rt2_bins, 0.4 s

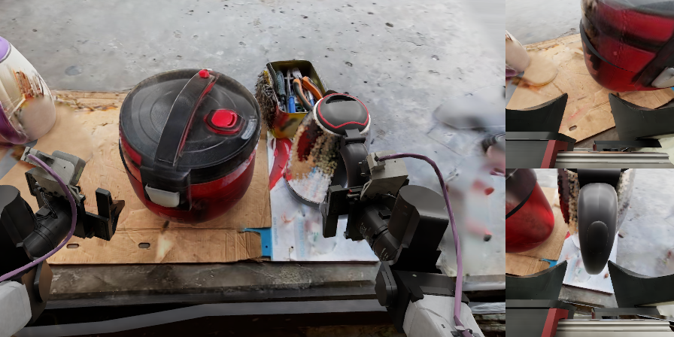R 330 -227 130, 91 15 -39, 15 -99 -1, 86. L 357 226 113, 90 -33 -30, -34 -94 1, 87. Camera -3 2 710, 58 -9 -81, -5 -100 7

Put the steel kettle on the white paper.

0 102 124 140 128 127 128 0 128 128 128 128 128 128 0
